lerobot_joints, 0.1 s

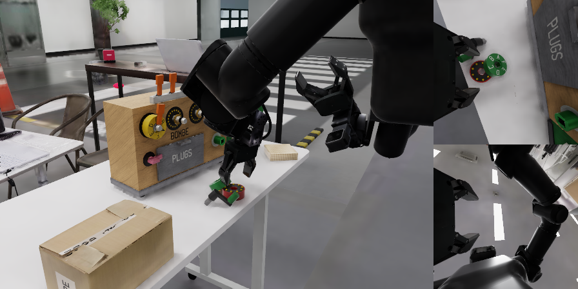R joints 3 -38 77 -107 102 68 -56, 185 -39 389, 42 46 78, -89 2 46, 79. L joints -46 16 -79 -75 107 38 61, 382 -23 59, 20 -7 -98, -27 -96 1, 76. Camera -128 780 500, 55 -76 -33, -81 -58 0
{"right_j1.pos": 3.2, "right_j2.pos": -38.3, "right_j3.pos": 77.2, "right_j4.pos": -107.2, "right_j5.pos": 101.8, "right_j6.pos": 67.7, "right_j7.pos": -56.4, "right_grip.pos": 74, "left_j1.pos": -46.2, "left_j2.pos": 16.1, "left_j3.pos": -79.4, "left_j4.pos": -75.3, "left_j5.pos": 107.0, "left_j6.pos": 37.6, "left_j7.pos": 60.5, "left_grip.pos": 72}

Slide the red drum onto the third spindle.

{"right_j1.pos": 3.2, "right_j2.pos": -38.3, "right_j3.pos": 77.2, "right_j4.pos": -107.2, "right_j5.pos": 101.8, "right_j6.pos": 67.7, "right_j7.pos": -56.4, "right_grip.pos": 75, "left_j1.pos": -45.2, "left_j2.pos": 14.6, "left_j3.pos": -79.3, "left_j4.pos": -72.3, "left_j5.pos": 106.9, "left_j6.pos": 35.1, "left_j7.pos": 60.6, "left_grip.pos": 72}
